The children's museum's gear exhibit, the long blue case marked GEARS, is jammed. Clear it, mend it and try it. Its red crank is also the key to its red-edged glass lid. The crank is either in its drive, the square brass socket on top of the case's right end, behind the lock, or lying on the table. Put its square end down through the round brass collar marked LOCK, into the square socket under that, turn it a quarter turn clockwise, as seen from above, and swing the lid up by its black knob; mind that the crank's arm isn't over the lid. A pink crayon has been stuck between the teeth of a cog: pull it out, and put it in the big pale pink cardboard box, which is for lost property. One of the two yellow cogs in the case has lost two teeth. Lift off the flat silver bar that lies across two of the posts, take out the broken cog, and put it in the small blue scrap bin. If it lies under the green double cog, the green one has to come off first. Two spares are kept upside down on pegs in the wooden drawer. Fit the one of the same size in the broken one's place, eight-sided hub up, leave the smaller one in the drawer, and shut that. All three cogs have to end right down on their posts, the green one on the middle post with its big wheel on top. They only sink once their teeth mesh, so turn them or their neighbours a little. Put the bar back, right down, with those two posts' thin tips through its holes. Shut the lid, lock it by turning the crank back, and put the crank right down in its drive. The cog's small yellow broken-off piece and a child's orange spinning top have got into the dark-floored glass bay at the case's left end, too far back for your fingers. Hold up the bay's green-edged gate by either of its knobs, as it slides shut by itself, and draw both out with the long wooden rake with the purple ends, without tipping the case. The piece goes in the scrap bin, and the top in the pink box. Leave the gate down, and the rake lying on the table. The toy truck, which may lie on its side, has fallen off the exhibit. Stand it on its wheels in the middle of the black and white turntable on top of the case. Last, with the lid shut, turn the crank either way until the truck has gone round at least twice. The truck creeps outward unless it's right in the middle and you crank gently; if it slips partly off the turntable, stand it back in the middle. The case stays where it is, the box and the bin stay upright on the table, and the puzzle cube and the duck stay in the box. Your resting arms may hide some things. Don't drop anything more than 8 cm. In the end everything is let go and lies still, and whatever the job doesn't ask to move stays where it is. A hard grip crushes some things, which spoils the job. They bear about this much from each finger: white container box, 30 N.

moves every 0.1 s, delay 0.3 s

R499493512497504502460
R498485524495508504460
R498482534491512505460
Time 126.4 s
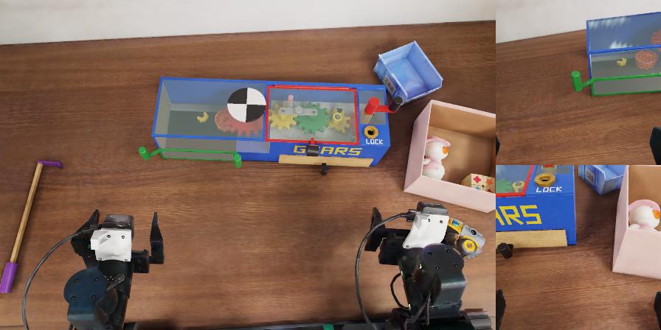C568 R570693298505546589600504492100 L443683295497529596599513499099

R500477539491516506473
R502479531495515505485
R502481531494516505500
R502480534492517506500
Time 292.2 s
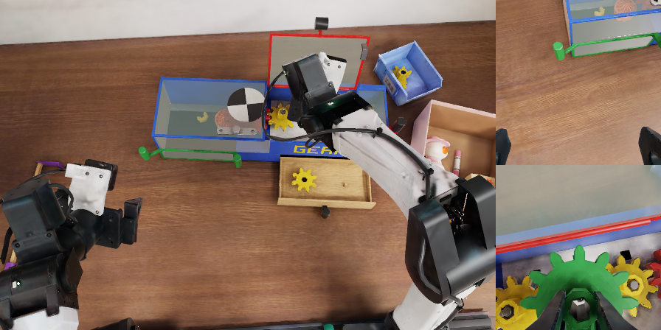C568 R534691357513578561597503475020 L441673299514572568598500480085

R500514500497499499490
R500516499497499499490
R500518499497499499490
R500518498
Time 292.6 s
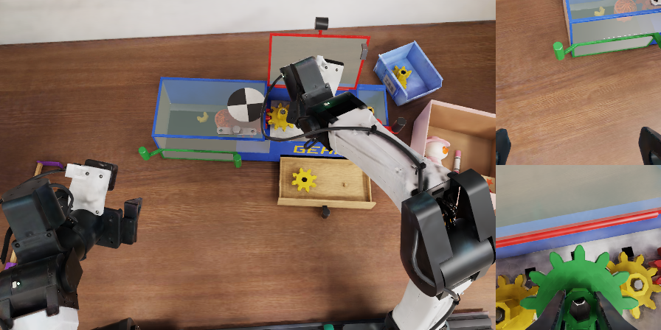C568 R534695357514580559597501475020 L441673299514572568598500480085

R500517498
R500515498
R500511498
R501510498
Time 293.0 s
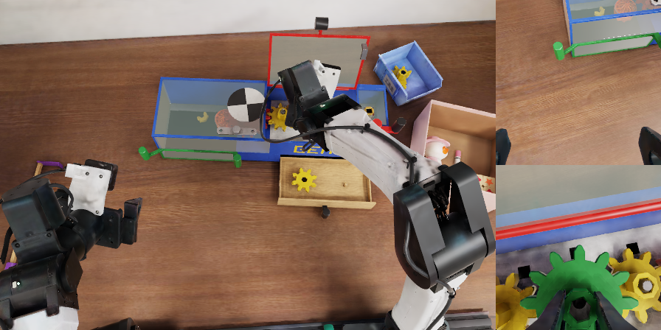C568 R534700357515581557597500475020 L441673299514572568598500480085

R500510498
R500512498
R501513497
R501510497
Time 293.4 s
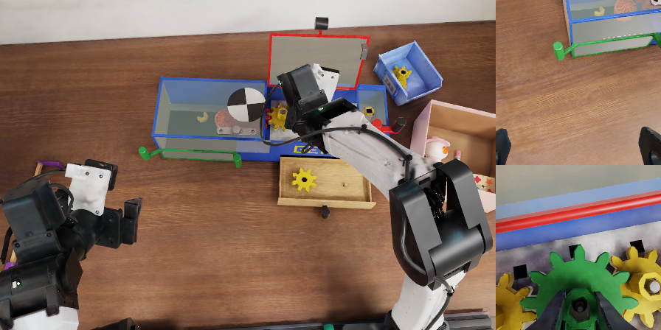C568 R533702357515581557597500475020 L441673299514572568598500480085

R500507498
R500506498
R500505498
R500505498
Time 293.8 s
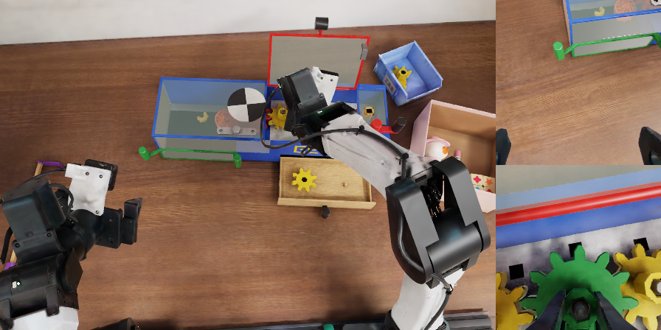C568 R534704357515581557597500475020 L441673299514572568598500480085

R500504498
R500504498
R500503498
R500503498
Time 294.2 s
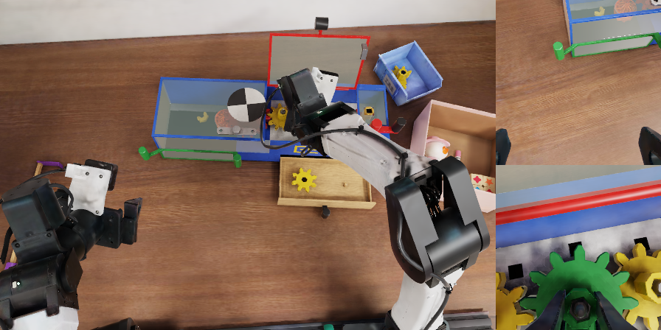C568 R534704357515581557597500475020 L441673299514572568598500480085

R500503498
R500503498
R501503498499500500515
R500503498498500500515
R500503498498500500511
R500503498
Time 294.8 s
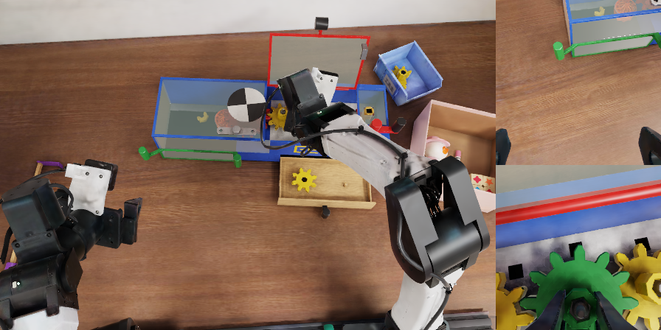C568 R534704357515580558597500475023 L441673299514572568598500480085

R500503498
R500502498
R500502499
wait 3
R498488502500500501500
R497475505501500501500
R497464507503500501500
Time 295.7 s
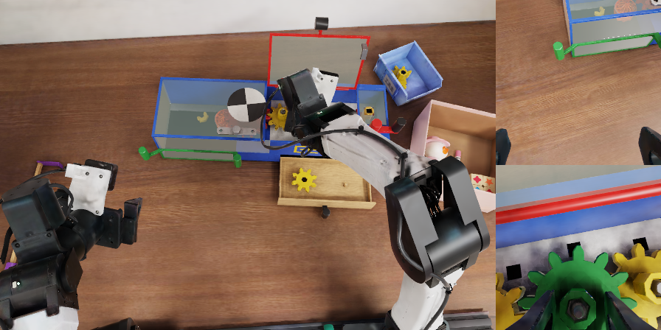C568 R534704357515580557597499475034 L441673299514572568598500480085

R497454510506500502500
R486446510508500503500
R476440507509499505500
R463447503507498505500
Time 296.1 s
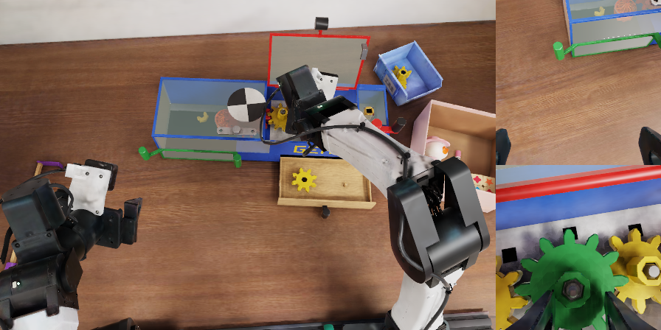C568 R534703354516585550597496476034 L441673299514572568598500480085

R455458499505497504500
R458468500504497504500
R459476499502497503500
R460477497501497503500
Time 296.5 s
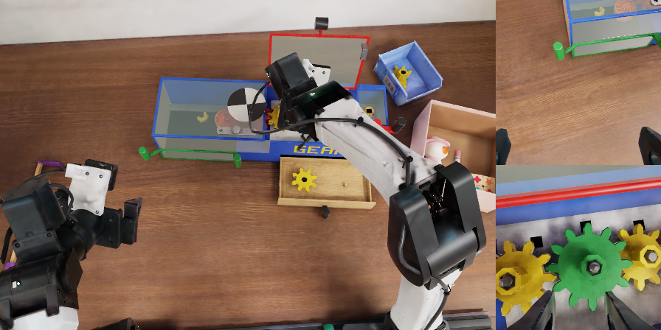C568 R526693351513587547598495481034 L441673299514572568598500480085

R459473498503498504500
R456473498503497505500
R459477498503498505500
R462481498503498505500
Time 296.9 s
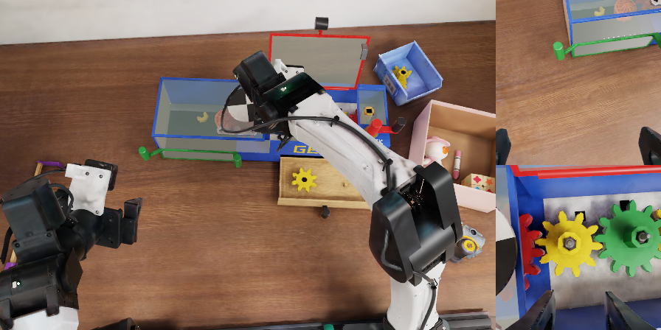C568 R513691347511590541599494487034 L441673299514572568598500480085

R469483499504499505500
R474482501505499505500
R478480503505499504500
R480480504505499504500
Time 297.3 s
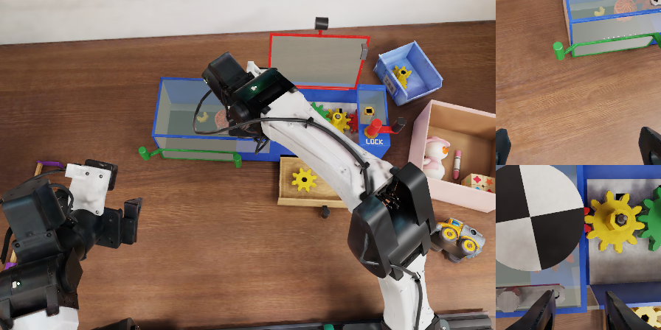C568 R504689344508592538599495491034 L441673299514572568598500480085

R481481505505499504500
R483482504505500504500
R484482504506500503500
R485482504506500503500
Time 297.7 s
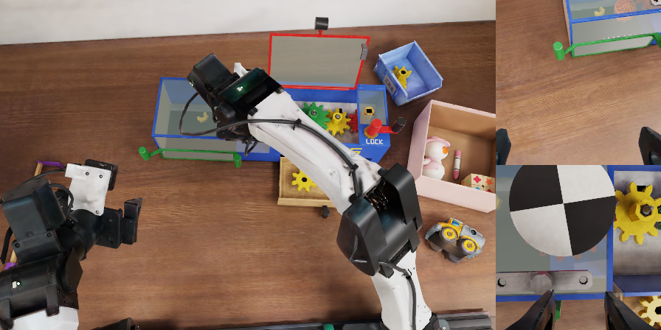C568 R498688342506593536600496494034 L441673299514572568598500480085

R485482504506499504500
R487483505506500504500
R490484506506500503500
R492484507506500503500
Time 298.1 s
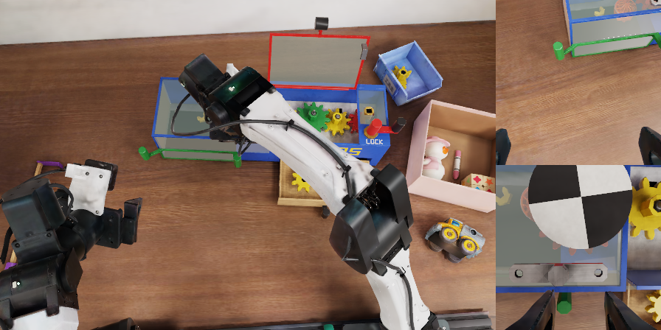C568 R495688341505594535600496495034 L441673299514572568598500480085

R493485507506501503500
R493484507506501503500
R493484507506501502500
R495487505506500502500
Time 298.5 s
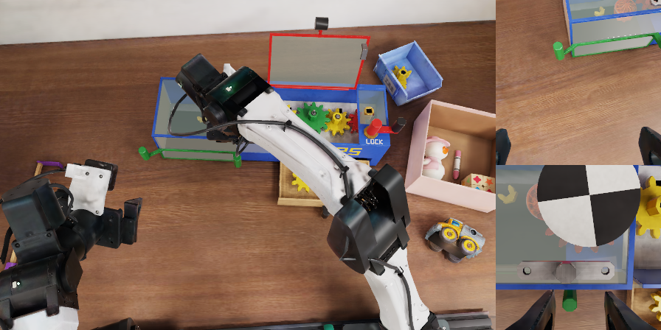C568 R494687340504594534600497496034 L441673299514572568598500480085

R498492503504500500500
R501495503
R503496502
R502496501
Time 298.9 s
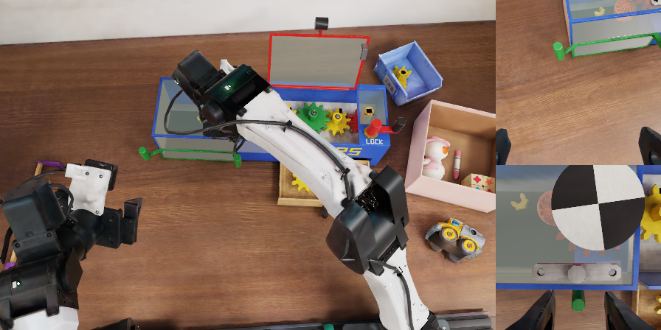C568 R492685342502593538600500496034 L441673299514572568598500480085

R501497500
R501497500
R501497500
R500497499
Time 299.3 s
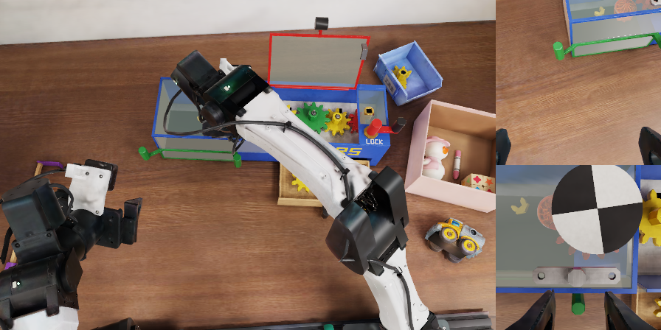C568 R492684342503592539600499495034 L441673299514572568598500480085

R500497500
R500497500
R500497500
R500497500
R500498499
R500498500
R500498500
R500498500
R500498500
R500498499
R500498500
R503507503
R506515506499499499500
R509521506
R509521504497499497500
R509520504498500498500
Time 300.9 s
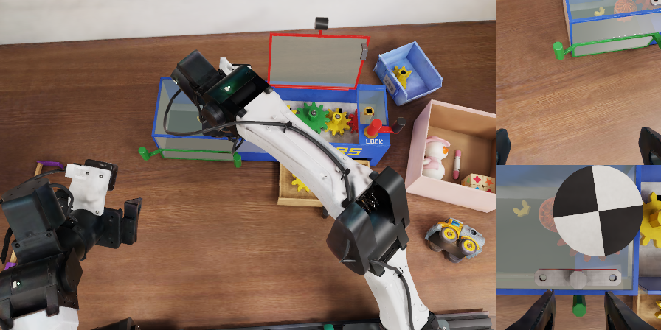C568 R492685343502592540600500496034 L441673299514572568598500480085

R506519504
R506519502
R505515502
R503513501499500500500
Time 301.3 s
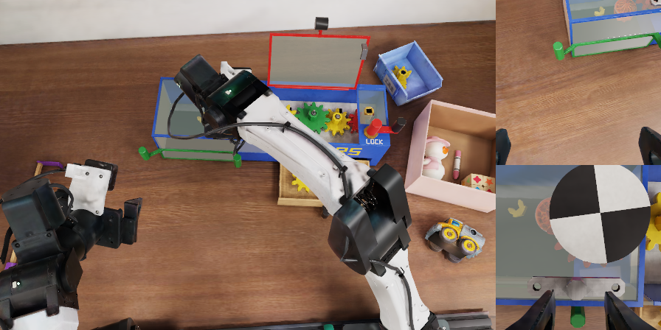C568 R492689344503592540600499496034 L441673299514572568598500480085

R501513500
R500512498
R499509498
R501508499
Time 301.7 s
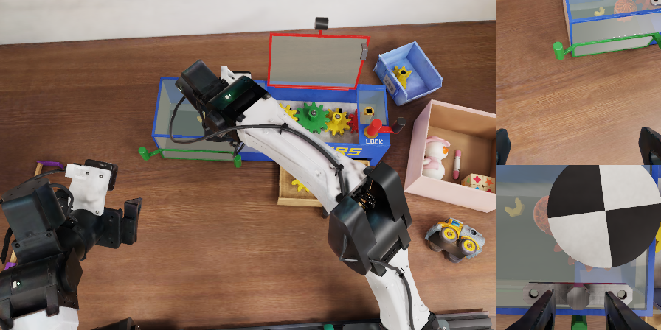C568 R492692344502592540600499496034 L441673299514572568598500480085

R501508500
R502508499
R501507499
R502507499
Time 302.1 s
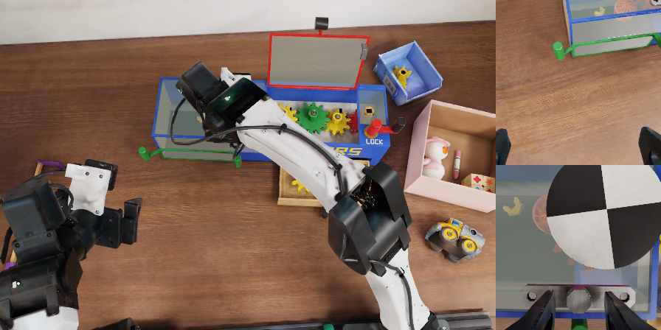C568 R492693344502592540600499496034 L441673299514572568598500480085

R502507499
R501507499
R501505500
R501504500
R501504500
R500503500
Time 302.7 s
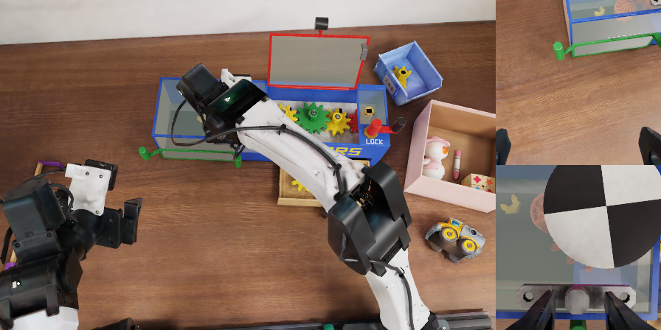C568 R492694344503592540600499496034 L441673299514572568598500480085

R500502500
R500502500
R499502500
R499502500
R499502500
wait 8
R500501501500500500472
R500501501500500500472
R500501500500500500490
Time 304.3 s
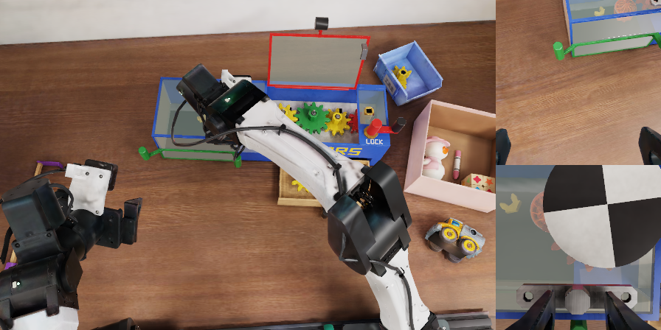C568 R492694343502592539600499496034 L441673299514572568598500480085

R500501500500500500493
R500501500500500500493
R500501500500500500493
hold
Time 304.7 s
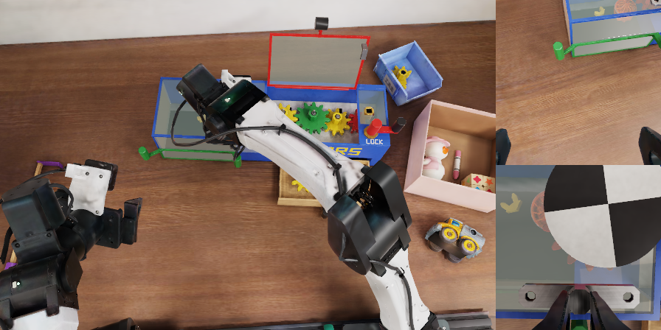C568 R492694343502592539600499496015 L441673299514572568598500480085

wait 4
R500495501
R499489501499500499490
R499481501
R498473503
R505462505504500503490
R513456507506500505490
R527468510505500503490
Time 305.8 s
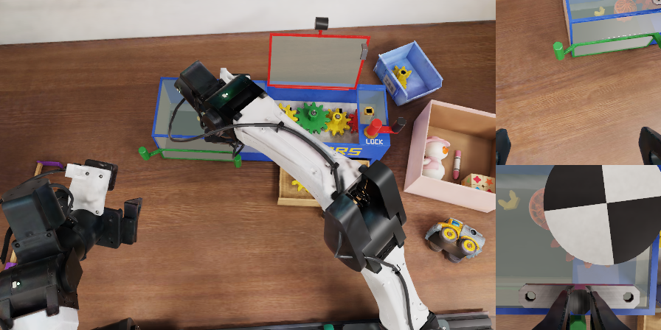C568 R492692343504593537600497496015 L441673299514572568598500480085

R539472514505500503490
R545479514505500502490
R546483513504498501490
R544485511503497500490
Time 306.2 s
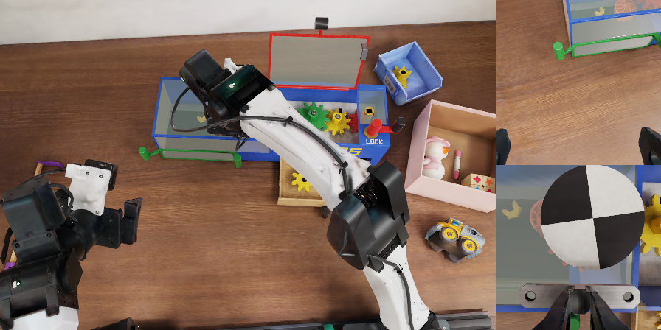C568 R497687347502592539600500495015 L441673299514572568598500480085

R541482510504497500490
R539481510504497501490
R535481509504497501490
R530482508504497501490
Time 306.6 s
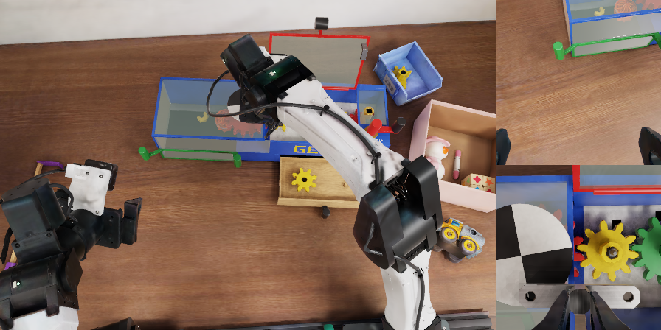C568 R510689352503592540600500493015 L441673299514572568598500480085

R524483505504497501490
R516483502504496501490
R510486499504497501490
R506488498503497501490
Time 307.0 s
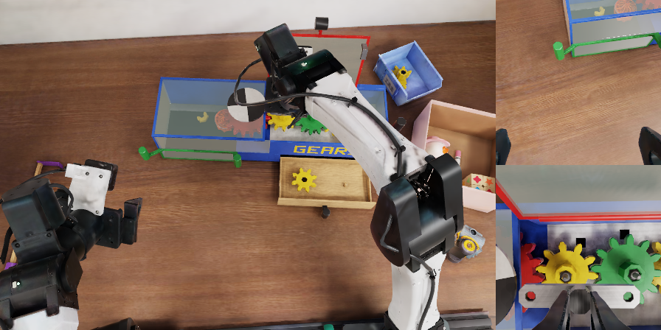C568 R521689356503591540600500492015 L441673299514572568598500480085

R505490497503498501490
R505490499503498501490
R506490498503499501490
R506490499503499501490
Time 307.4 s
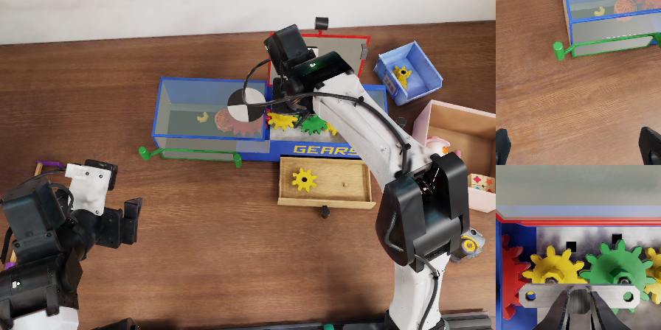C568 R523691357502591540600500494015 L441673299514572568598500480085

R506491498503499501490
R505489499503499501490
R505487498503499500490
R504484499503499501490
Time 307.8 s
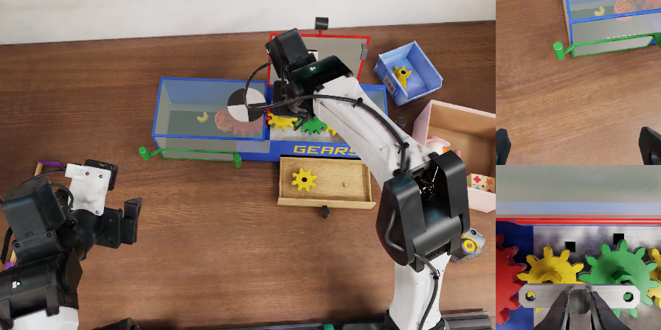C568 R523694357502591540600500494015 L441673299514572568598500480085

R504484499503499501490
R504484499503499501490
R504484499503499500490
R504485499503499500490
R502487499
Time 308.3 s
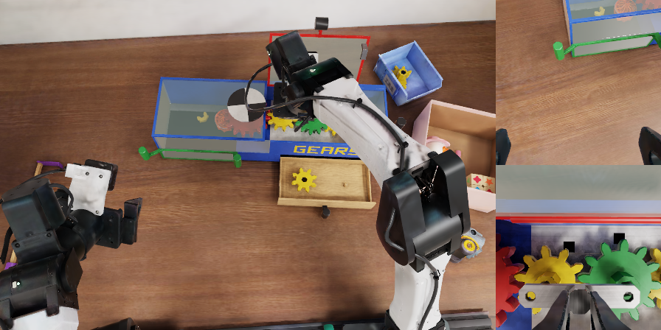C568 R524695357502592540600500495015 L441673299514572568598500480085

R502493499
R502499499
R502503499
R501503499
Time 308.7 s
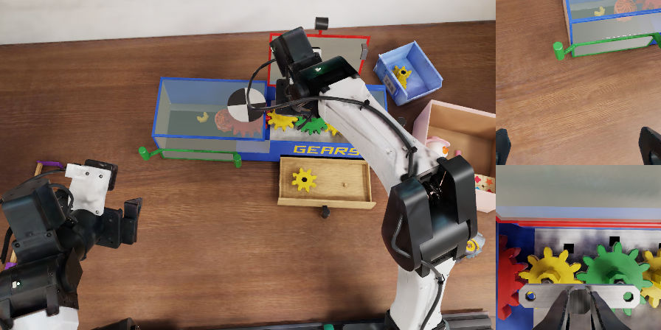C568 R524690357501590543600501496015 L441673299514572568598500480085

hold
hold
hold
R501505500
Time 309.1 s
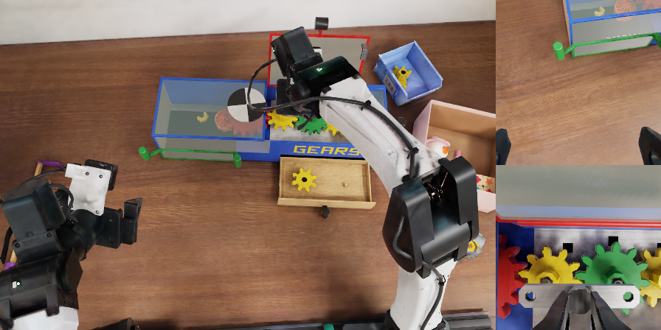C568 R524691357501590543600501496015 L441673299514572568598500480085

R501508500
R500509500
R500508502500501500490
R500508502
R500510502
R500512502499501500490
R500510502
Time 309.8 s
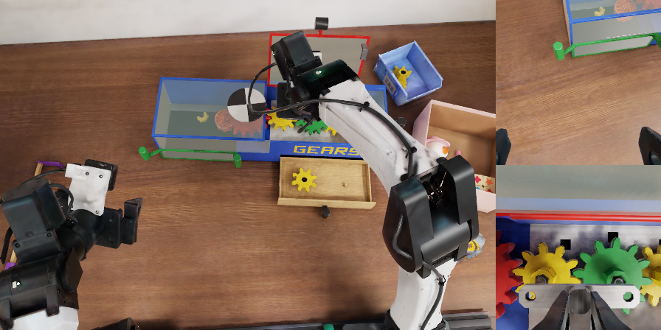C568 R525693356501591542600500496015 L441673299514572568598500480085

R500508503
R500508503
R499508503
R499508502
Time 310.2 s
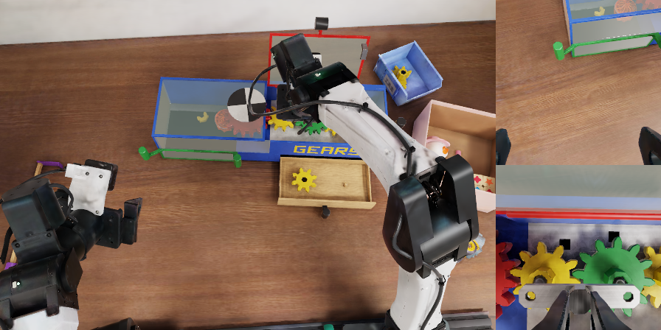C568 R525694356501591542600500496015 L441673299514572568598500480085

R499508501
R500508501
R500508500
R500505500
hold
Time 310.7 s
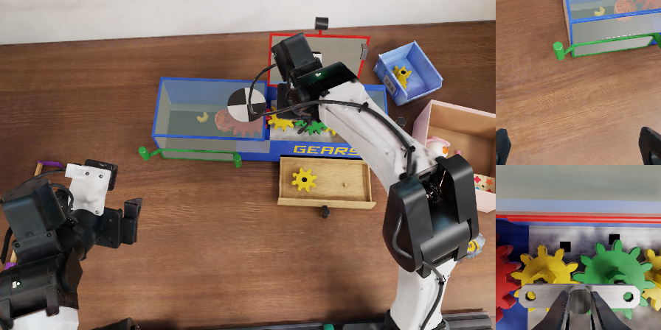C568 R525694357501591542600501496015 L441673299514572568598500480085

hold
hold
R500502500
R500503500499500499490
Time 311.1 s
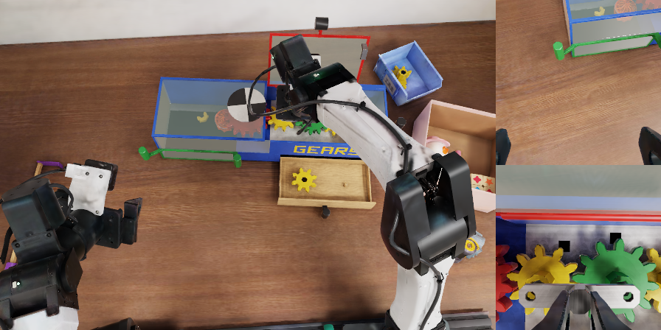C568 R525696357502591541600500495015 L441673299514572568598500480085

R500506499
R500507499498500499490
R500507499
R500508499
R499506498
R499504498
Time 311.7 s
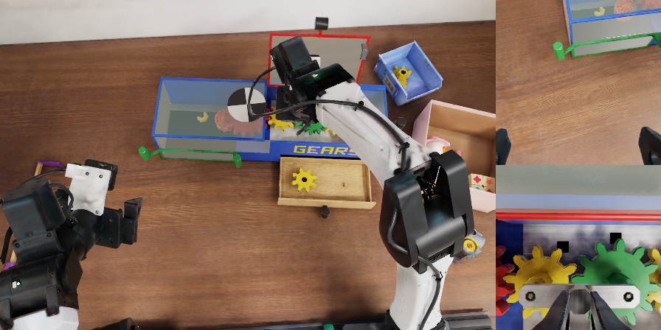C568 R525697357502591541600500495015 L441673299514572568598500480085

R499502498
R500503498
R499503498
R499502498
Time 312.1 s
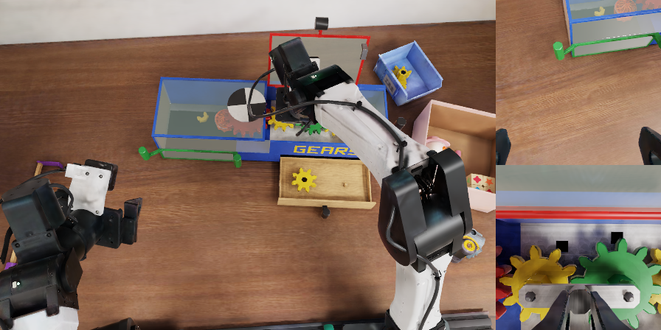C568 R525698357503591540600500495015 L441673299514572568598500480085

R499503498
R500502498
R499502498
R500502498499500500518
R500502498499500500518
R499502498499500500513
R498502498
R498502498
R499502499
R499502499
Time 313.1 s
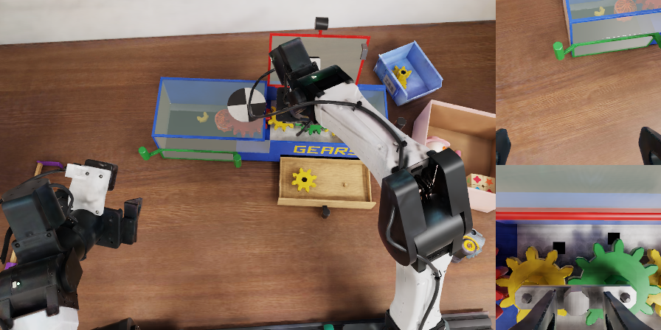C568 R525698357504591541600499494032 L441673299514572568598500480085

R499502499
R499501499
R499502499
R499501499
hold
R499489501
R498477503501499501500
R497467506
R496456512507500501500
R500449516512501500500
R504448518515501498500
R509451519520501497514
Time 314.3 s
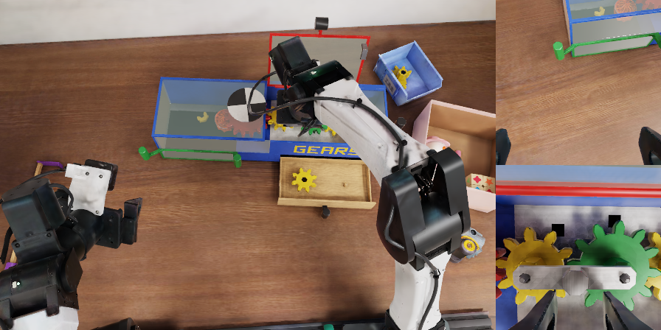C568 R525696354503594534600498495032 L441673299514572568598500480085

R511449522526501496514
R514442521530501496507
R518438518530502495500
R518436518530502495500
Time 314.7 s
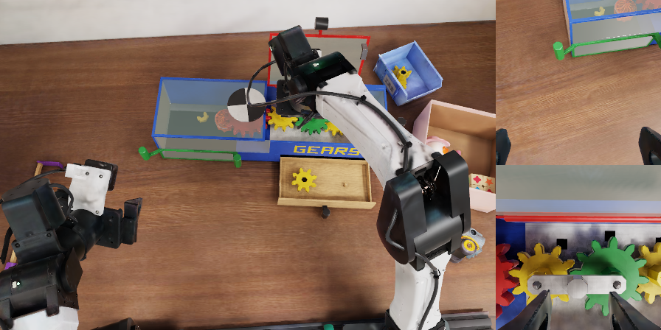C568 R525692358503591541600499494042 L441673299514572568598500480085

R518437517529502495500
R519438515528502495500
R519438513528502495500
R520437513528502494500
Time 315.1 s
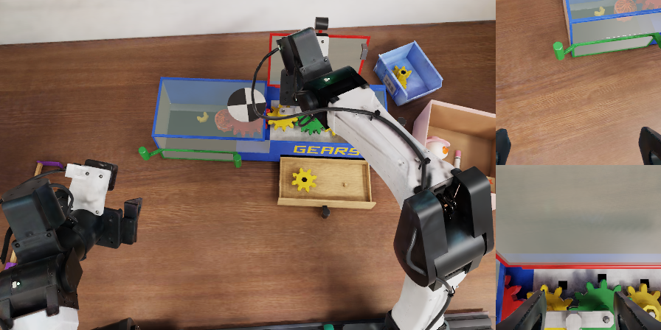C568 R527682365503577564600500494046 L441673299514572568598500480085

R521437512528503494500
R520438512528502495500
R518440511527501496500
R516451505519501497500
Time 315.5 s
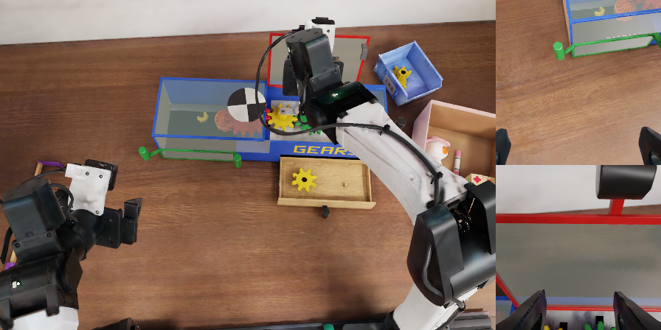C568 R528670371502555583600501496046 L441673299514572568598500480085

R514460499512502497500
R511464496509502498500
R510463496509502499500
R510463497509503500500
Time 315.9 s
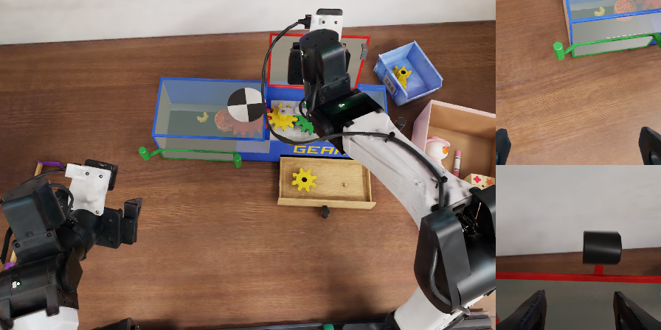C568 R530665375502541591600500498046 L441673299514572568598500480085

R510462497509503500500
R510466497508503501500
R508477499505503500500
R504490500
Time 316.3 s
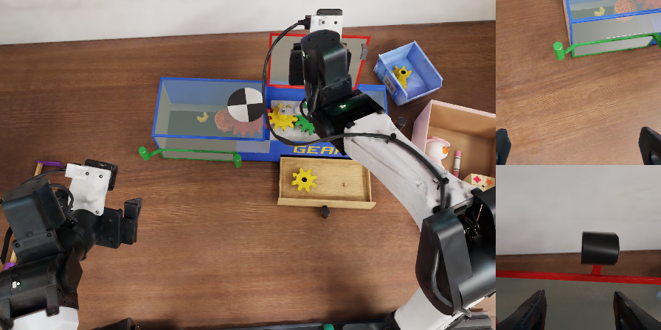C568 R530662374502539592600499499046 L441673299514572568598500480085

R501498502
R499499502
R499499502
R498498502
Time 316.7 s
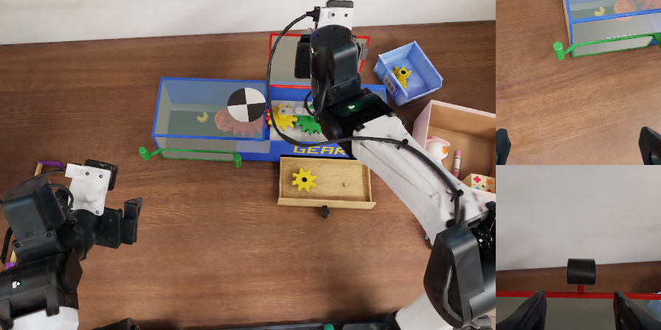C568 R532655374504534594600499496046 L441673299514572568598500480085

R498499502
R498501501
R499504500
R499504500
